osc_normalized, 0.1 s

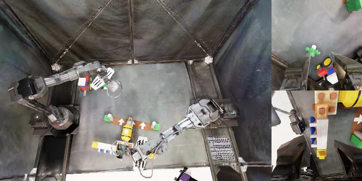R -239 -17 156, 0 -2 -100, 97 -23 1, 61. L 162 178 168, 0 1 -100, -73 68 1, 45. Camera -276 10 1033, 42 -2 -91, -5 -100 0

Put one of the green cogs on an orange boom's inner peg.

[-0.002, 0.001, 0.001, 0.000, 0.000, 0.000, -0.93, 0.156, 0.024, -0.054, 0.002, -0.004, -0.098, -0.41]
